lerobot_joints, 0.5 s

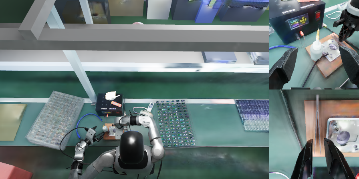R joints -101 -3 92 19 7 -6 70, 202 95 51, -6 0 -100, 1 100 0, 17. L joints 67 59 45 -33 -59 -2 -38, 179 232 130, 75 -52 -41, -57 -82 2, 69. Camera -96 2 1186, 50 -1 -87, 0 -100 1
{"right_j1.pos": -101.3, "right_j2.pos": -3.1, "right_j3.pos": 92.2, "right_j4.pos": 19.4, "right_j5.pos": 6.9, "right_j6.pos": -5.9, "right_j7.pos": 70.3, "right_grip.pos": 20, "left_j1.pos": 67.4, "left_j2.pos": 59.1, "left_j3.pos": 45.0, "left_j4.pos": -33.0, "left_j5.pos": -58.9, "left_j6.pos": -1.8, "left_j7.pos": -38.1, "left_grip.pos": 84}

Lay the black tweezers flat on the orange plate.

{"right_j1.pos": -109.3, "right_j2.pos": -17.4, "right_j3.pos": 84.6, "right_j4.pos": 4.6, "right_j5.pos": 15.5, "right_j6.pos": -4.1, "right_j7.pos": 78.5, "right_grip.pos": 86, "left_j1.pos": 67.4, "left_j2.pos": 59.1, "left_j3.pos": 45.0, "left_j4.pos": -33.0, "left_j5.pos": -58.9, "left_j6.pos": -1.8, "left_j7.pos": -38.1, "left_grip.pos": 86}
